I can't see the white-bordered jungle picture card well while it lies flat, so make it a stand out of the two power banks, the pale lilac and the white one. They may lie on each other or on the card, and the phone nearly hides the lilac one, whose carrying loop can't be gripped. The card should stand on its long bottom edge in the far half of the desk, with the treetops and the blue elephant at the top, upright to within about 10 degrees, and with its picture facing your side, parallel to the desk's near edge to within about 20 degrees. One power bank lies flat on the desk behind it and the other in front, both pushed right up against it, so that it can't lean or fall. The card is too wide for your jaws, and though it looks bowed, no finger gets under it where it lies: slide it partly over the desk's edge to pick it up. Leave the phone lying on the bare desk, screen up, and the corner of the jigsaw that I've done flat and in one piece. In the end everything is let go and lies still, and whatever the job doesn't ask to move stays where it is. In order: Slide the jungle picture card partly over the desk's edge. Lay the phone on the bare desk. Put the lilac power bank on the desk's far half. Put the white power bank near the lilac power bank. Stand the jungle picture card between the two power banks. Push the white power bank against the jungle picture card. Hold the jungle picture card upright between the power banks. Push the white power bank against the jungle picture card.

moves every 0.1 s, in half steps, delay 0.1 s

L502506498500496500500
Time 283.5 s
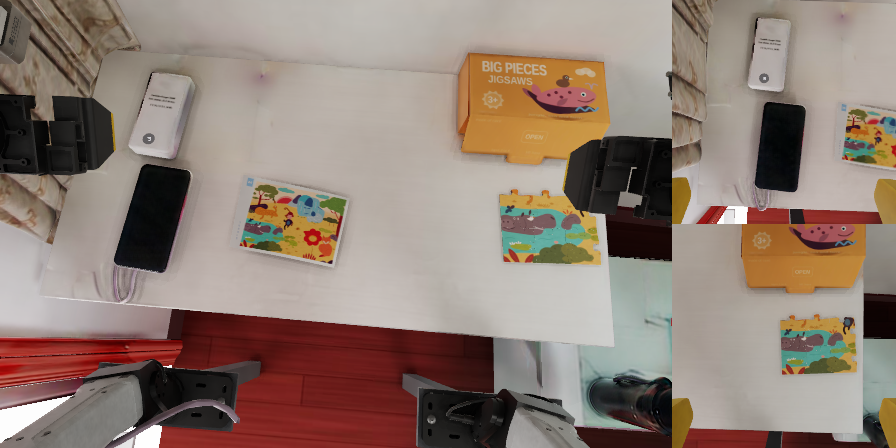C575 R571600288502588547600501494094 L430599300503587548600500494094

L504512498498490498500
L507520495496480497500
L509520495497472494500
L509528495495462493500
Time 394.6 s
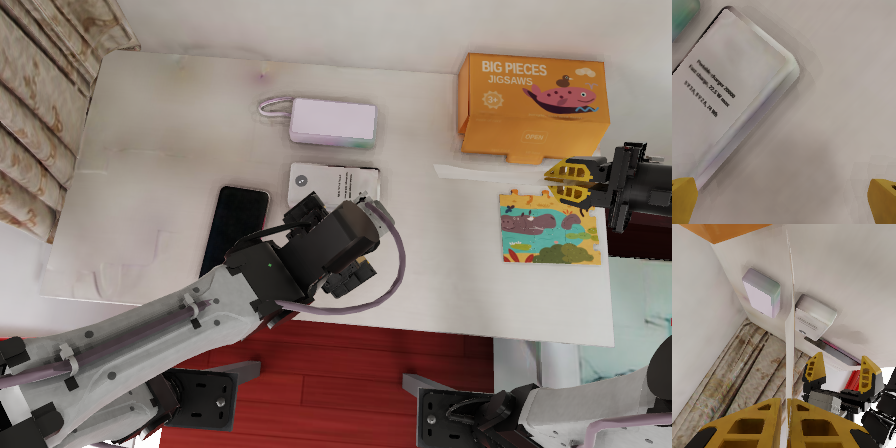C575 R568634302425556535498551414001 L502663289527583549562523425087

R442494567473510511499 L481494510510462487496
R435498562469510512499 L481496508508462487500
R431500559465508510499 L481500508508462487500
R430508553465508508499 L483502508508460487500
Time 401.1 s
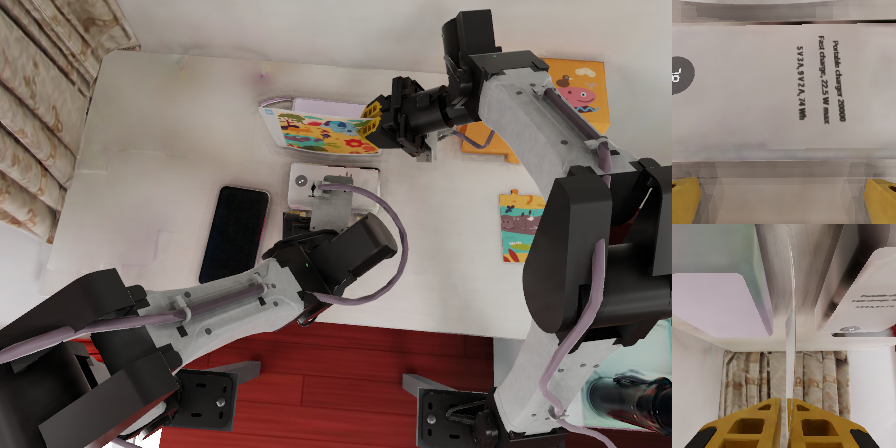C575 R509653326422562507491500400001 L498673297505575565600501492084

R503518492
R501516494
R501512494
R503510492
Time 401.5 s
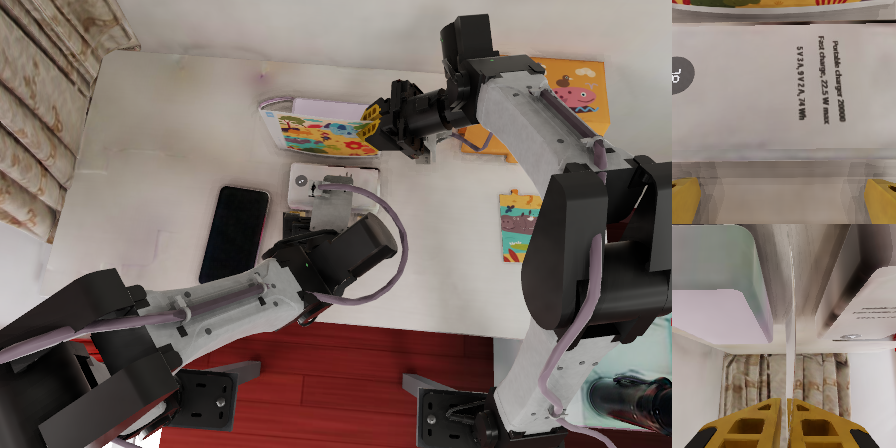C575 R509655326422562507491500400001 L498672297505575565600501492084

R503508492
R501506494
R501506494
R501506494
R501506494
R501506494
R501506494
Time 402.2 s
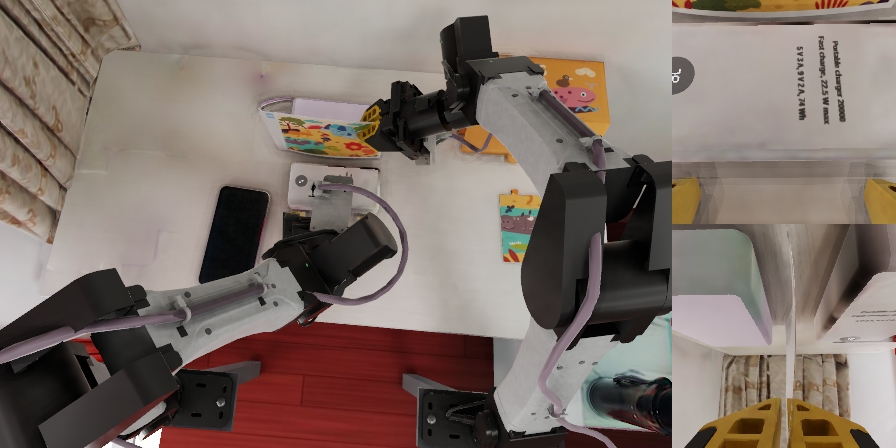C575 R509655326422562506491499400001 L498672297505575565600501492084

R502504496
R502504496
R502504496
R502504496
R502504496
R502504496
R502504498
R502502498
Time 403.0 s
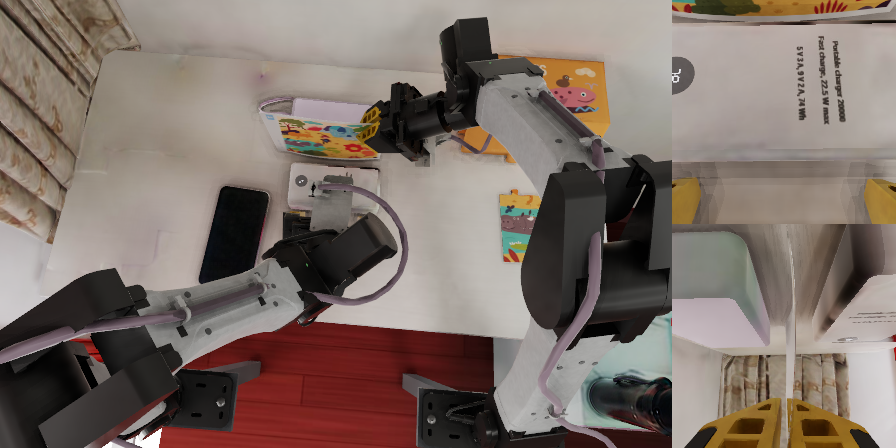C575 R509656325421561506491498400001 L498672297505575565600501492084

R502502498
hold
hold
R502502498
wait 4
R503494512504500498499 L498500502
R505486524508502497499 L496498502502500502500
R508486531508502497499 L496498502
R511488539506504497499
R511488543506504497499 L498500502
R509490541506504499499
R508490535506504499499 L501504508498504502500
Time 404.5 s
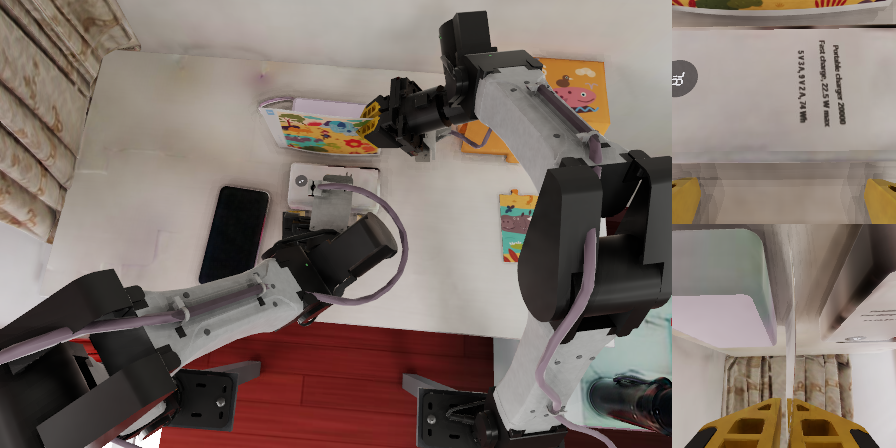C575 R509655328422562506491499400001 L498672298504575566600501492084

R510492529506504499499 L504504514496506502500
R509492525504504500514 L505504524498506502500
R509492525504504500506 L506508530496506500500
R507492521504504500512 L504514532494504503500
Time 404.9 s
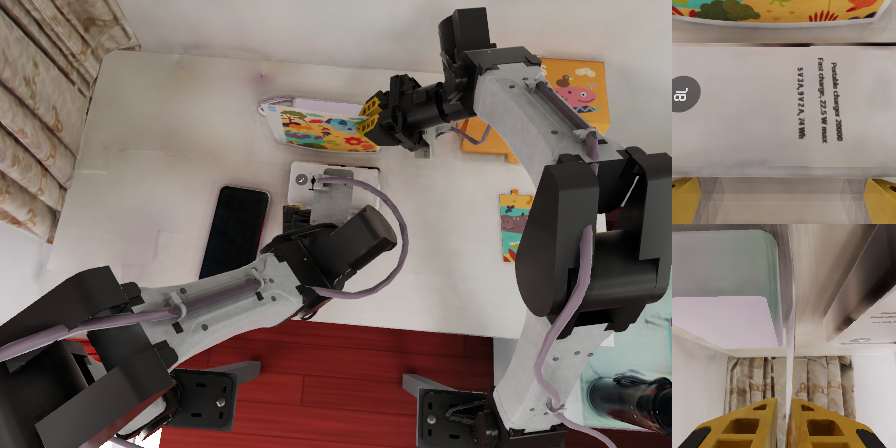C575 R509656329423563506491499400007 L498671300505574567600501491084

R504488520504502502508 L502516534495504505500
R502488516502502504519 L502522530495504505500
R500500500500500500514 L500500500500500500500
R500500500500500500507 L500500500
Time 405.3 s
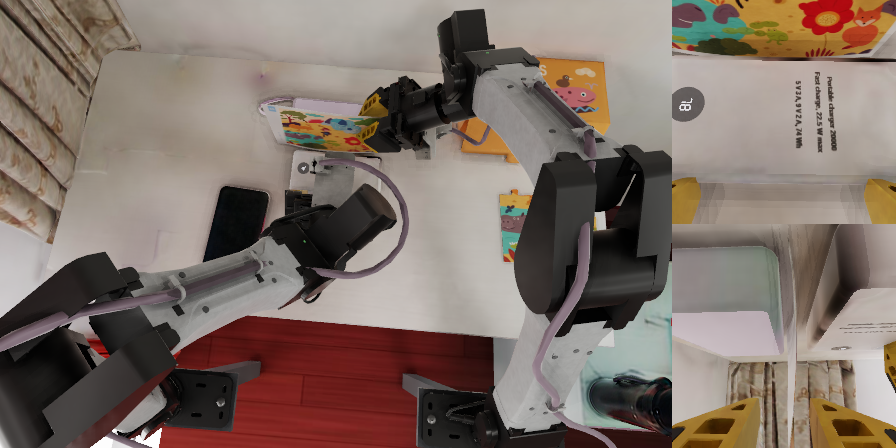C575 R509657329423564506490498400027 L499669306506573568600499492084

hold
R502494504 L496504498
R502494504 L500504498
R500494504 L500504498
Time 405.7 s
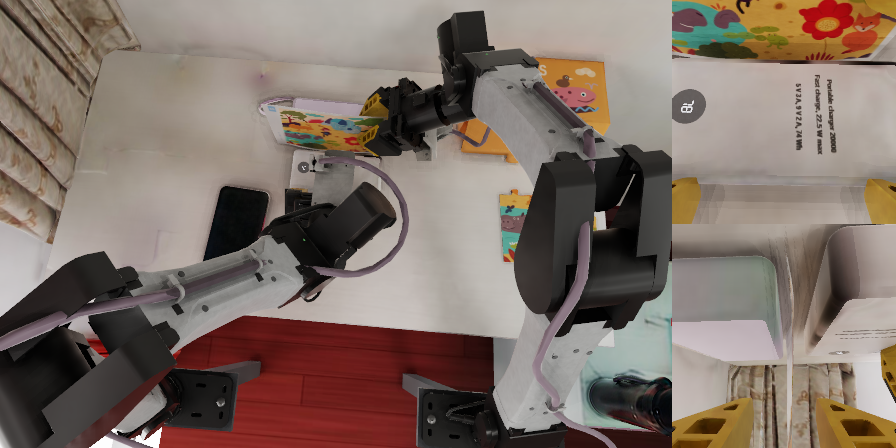C575 R509658329424565506490498401030 L499669306506573568600499492084

R500494504 L499512490
R500492504 L497526476494500503500
R500492504 L494534470493500505500
R500492504 L493534473493500505500
R500492504 L487534477493500507500
R498492504 L484532482493500507500
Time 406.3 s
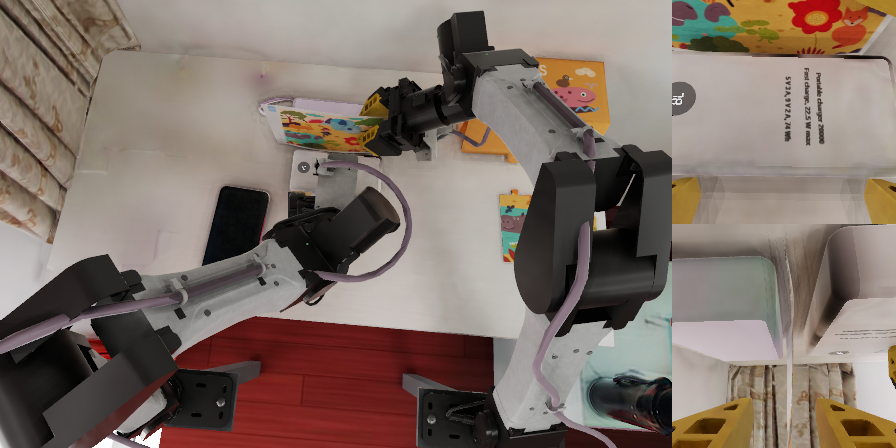C575 R509658329424565506490498401030 L501669305507573568600498492084

R498494504 L484532482493500509500
R498494502 L484532482493500509500
R498494502 L484532482493500509500
R498494502 L486532482493500509500
R498492502 L486532482493500507500
R498494502 L486528486493500507500
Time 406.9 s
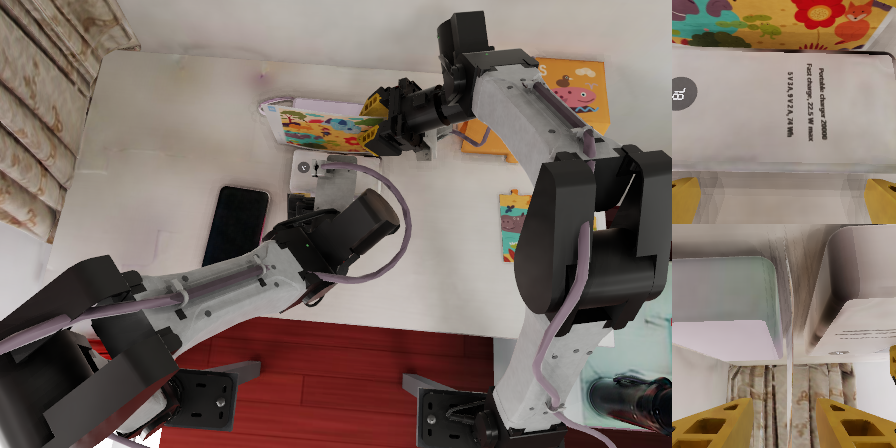C575 R509658329424565506490498401030 L500669304507573568600498492084

R498494502 L486528488493500507500
R498494502 L488526487495502507500
R498492502 L488526487495502507500
R498494502 L488526487495500507500
R496494502 L491524489495500505500
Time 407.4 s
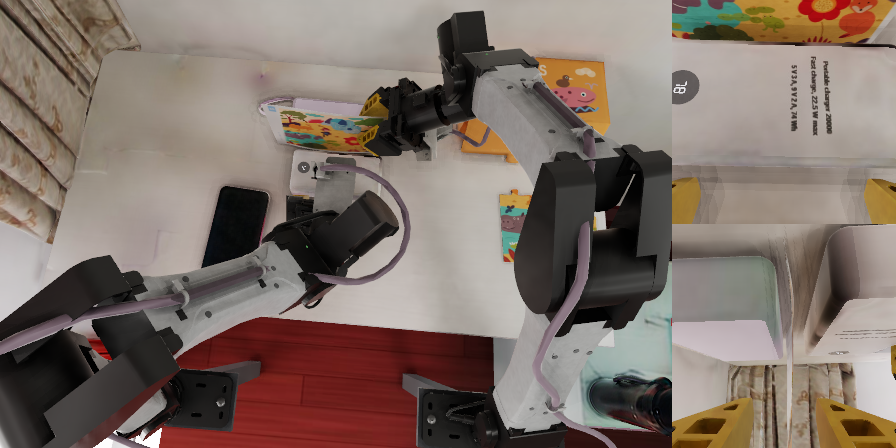C575 R509658329424565506490498401030 L500670304506574567600499492084

R498494502 L491522491495500505500
R498494502 L491522491495502507500
R498494502 L491522491495502505500
R498494502 L491522491495500505500
R496494502 L491524489495500505500
R498494502 L491524491495500505500
R498494502 L491522491495502505500
R498494502 L491522491495502507500
R498494502 L491524489495500505500
R498494502 L493526491495502505500
R498494502 L493530491495502505500
R498494502 L491534495495502505500
R498494502 L490538497493502507500
R498496502 L488536501493502507500
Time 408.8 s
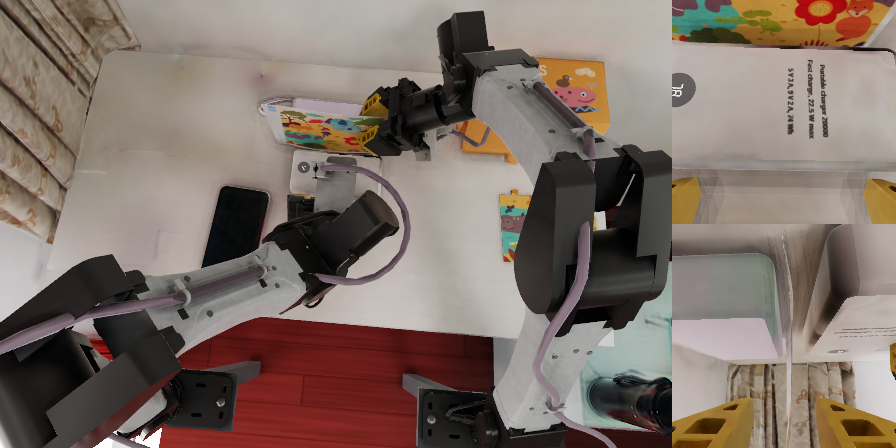C575 R509658329424564506490498401030 L500670304507573568600498492084

R498496504 L491530507493502507500
R500496504 L492522515493502505500
R500496504 L494518521495504505500
R500496504 L501514524494504503500
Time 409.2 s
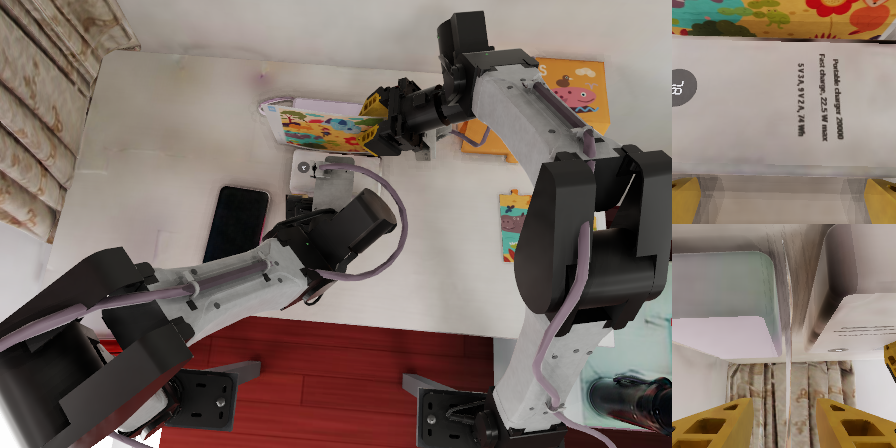C575 R509658329423564506490498400030 L499672305505574567600499493084

R500496504 L501512528496504502500
R500496504 L503512524
R500496504 L503512522
R500496504 L503510522
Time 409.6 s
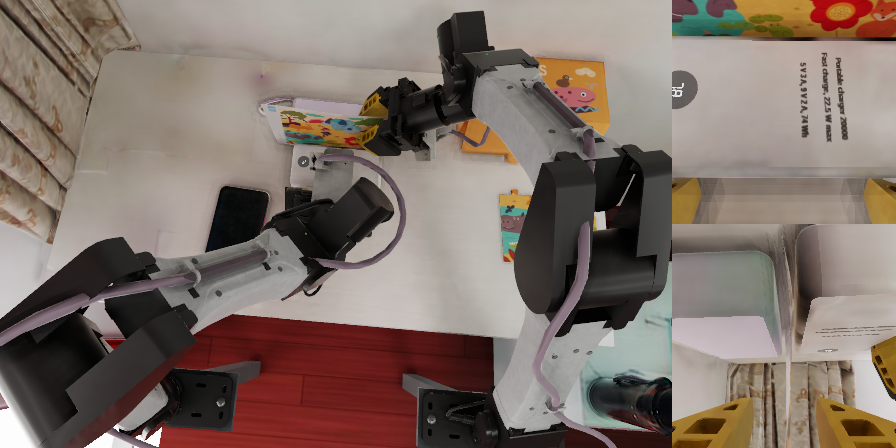C575 R509658329423564506490498400030 L499672308505575566600500492084

R500498504 L503510524
L505510524
L505510522
L504510518
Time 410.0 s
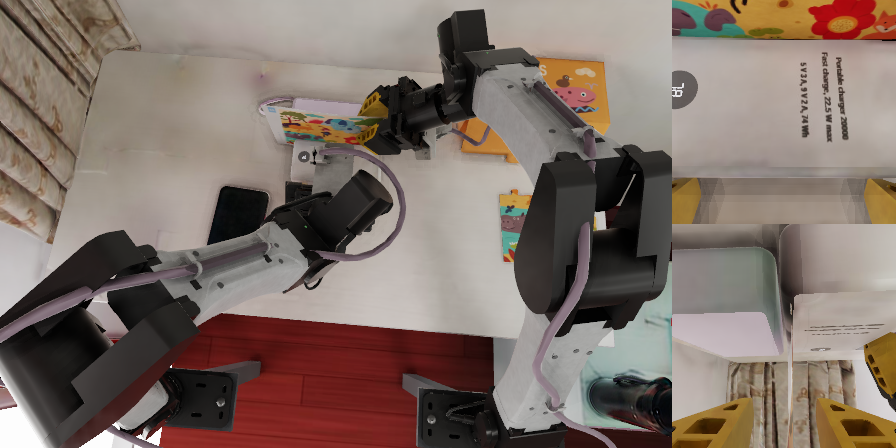C575 R509657329423564506490498400030 L499672310506575566600500492084

L502510514
L501510512
L501510512
L501510512
L501510512
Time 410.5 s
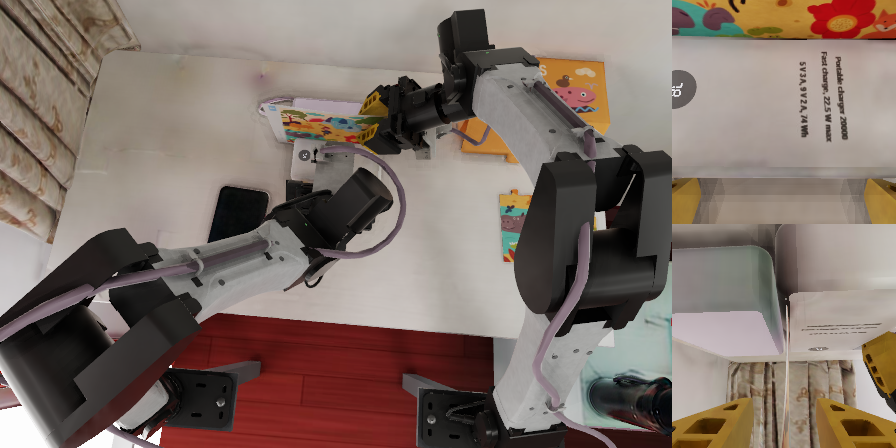C575 R509657329423564506490498400030 L499672310506575566600500491084

L501508510
L503504508
L502500504
hold
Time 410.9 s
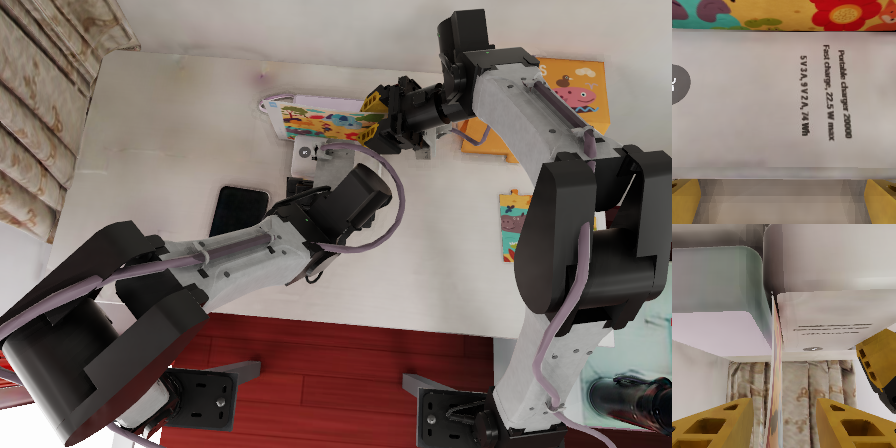C575 R509657329423564506490498400030 L499673312506576565600500491084

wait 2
R507490509504502500500 L499494490
R515478520508504499500 L497490478500498502500
R514478516506502499515 L492482469
R511480505502500500515 L485472460
R513482494500498500520 L472450453
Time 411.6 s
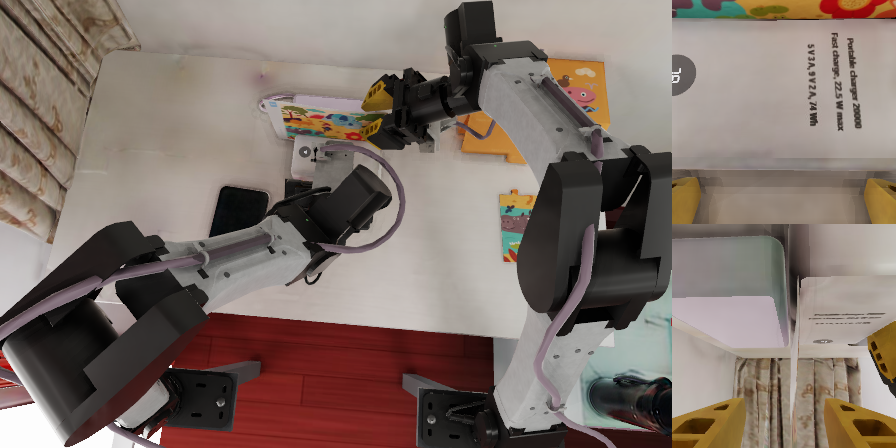C575 R511655331423564509489500401042 L498673310504577564600502491084

R517476492502498500514 L455440445
R516476496504498502506 L459456457
R520466498506498501512 L453460461502498498506
R524456497506498501512 L439466459500498500506
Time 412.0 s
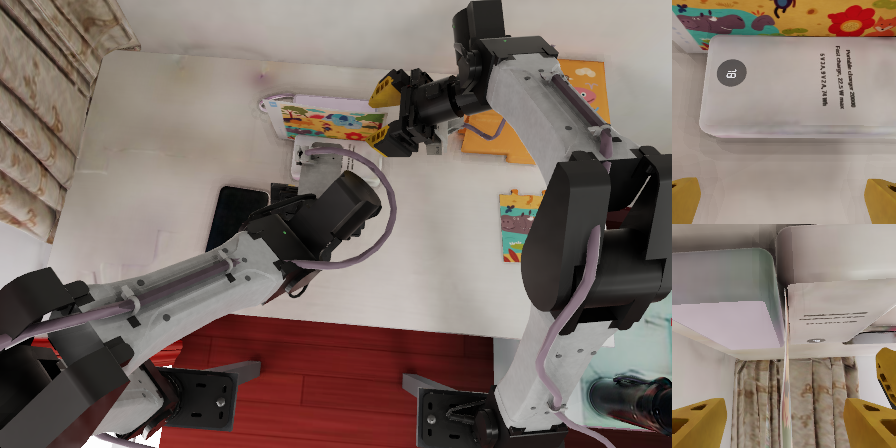C575 R513654330424564507489497401061 L494664306506575566600500491085

R530450498508498501506 L428462454
R534442498512498503512 L425460463
R533438492512496503512 L421466463
R531432488514496502506 L423476463494504503500
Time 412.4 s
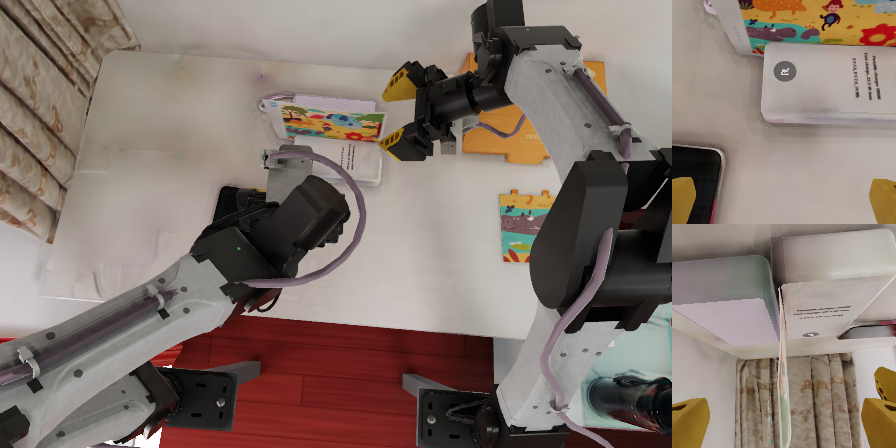C575 R519651329424564505488494401079 L484655302505574567600499493089

R519436494516496502500 L446490468494506503500
R515438492516496502509 L458496471494508503500
R513444488514496500509 L460504469493506505500
R515448488512498501500 L458504469494506503500
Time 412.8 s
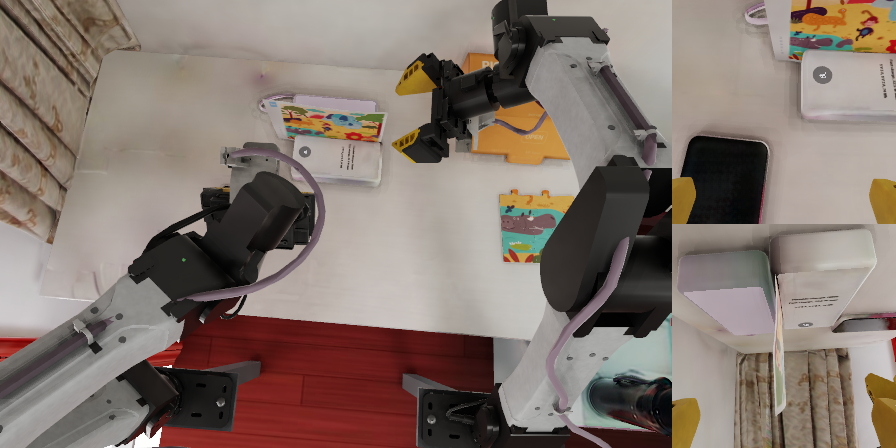C575 R522646328423564505489495401088 L475650300505574567600499494089

R513448490512498501500 L464504472494506503500
R511452491512498501500 L470508471494506503500
R507454493512498501500 L477512475494506503500
R505458491512498501500 L479512474494504503505
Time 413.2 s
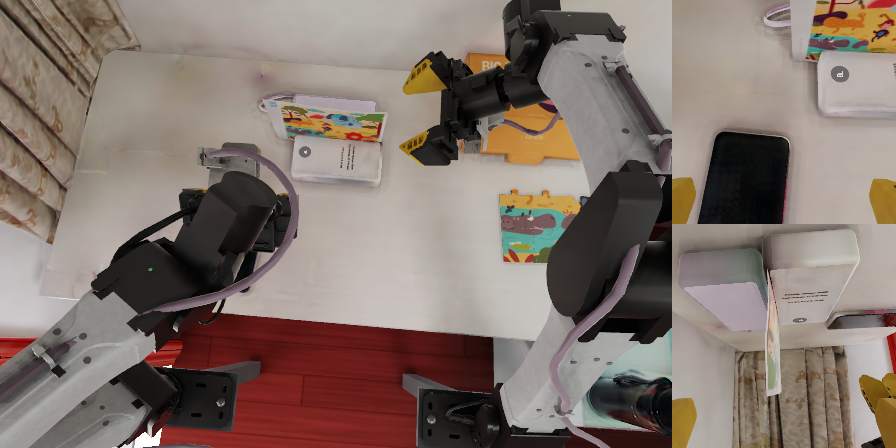C575 R525644326423564505489495401090 L470647299505573568600499493089

R505462491510498501500 L479514474492504503505
R507464489508498501500 L479514476492504503500
R507466487508498501500 L479512478494504501500
R503466492510498501500 L485514478494504501500
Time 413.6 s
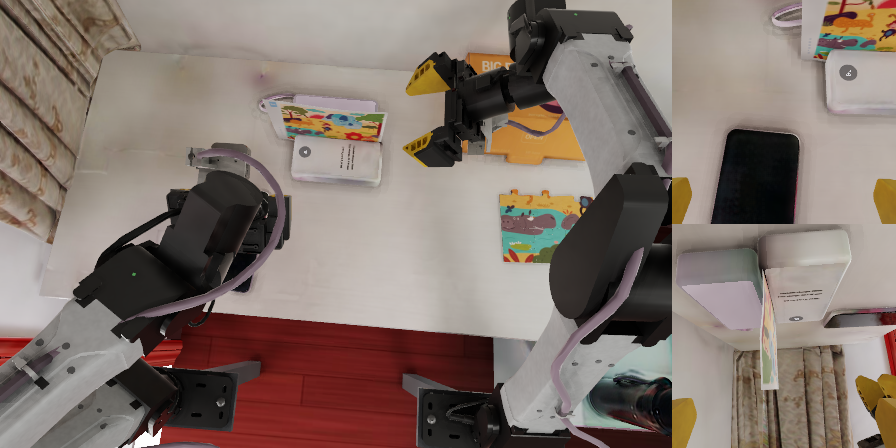C575 R526643325423564505489494401090 L467646298505574567600500493093

R501466494510498501500 L491518477494504501500
R499468494510498501500 L495522478492504503500
R499468494510498501500 L493524479492502503500
R499468494510498501500 L493522479492502503500
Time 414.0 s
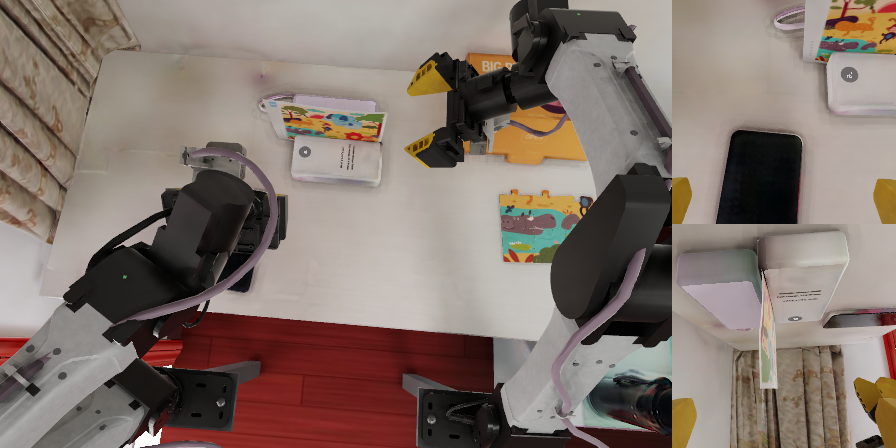C575 R526643325423564505490495401090 L466645298506573568600499492093

R499468494508498501500 L496522480494502501500
R499468494508500501500 L496522480494502501500
R500468496508500501500 L496522480494502501500
R500468496508500501500 L496522480494502501500
